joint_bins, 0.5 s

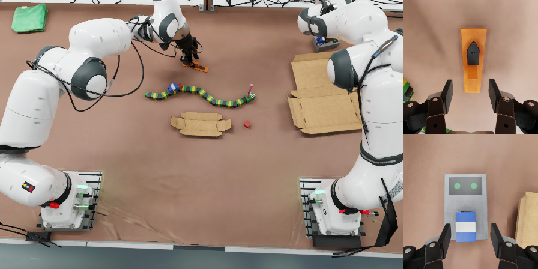R joints 20 51 -24 -82 -5 133 82, 747 -578 76, 8 -37 -93, -96 -27 2, 56. L joints -26 59 -9 -66 -16 128 -96, 617 42 45, -12 -32 -94, 96 -29 -3, 50. Camera -142 -15 1094, 35 1 -94, 2 -100 -1

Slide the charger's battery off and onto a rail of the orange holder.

128 132 128 129 129 131 129 162 128 132 128 129 128 131 129 145
